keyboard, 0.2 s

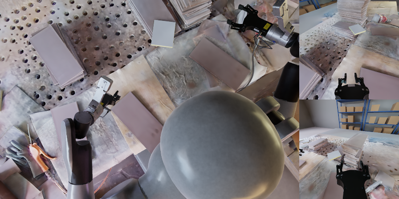R 332 821 457, -76 26 59, 62 -1 79, 69. L -164 982 189, 29 74 61, 88 5 -48, 33. Camera 1100, 0 99 16, 100 0 0

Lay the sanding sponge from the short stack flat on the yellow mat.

L> d28 r23 w22 i5 e2 j6
